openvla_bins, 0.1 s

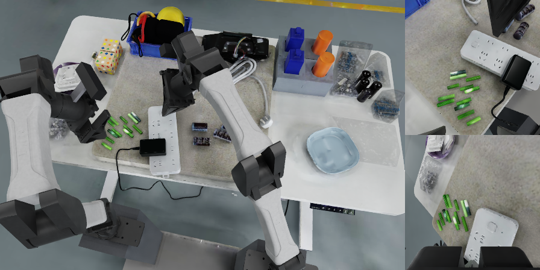R -103 -60 829, -61 24 75, 76 -7 64, 0. L -279 -24 790, 49 9 87, 54 76 -37, 73. Camera 873, 0 -42 -91

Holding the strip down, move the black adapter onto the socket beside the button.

130 132 132 124 132 126 0 139 130 127 128 132 139 253
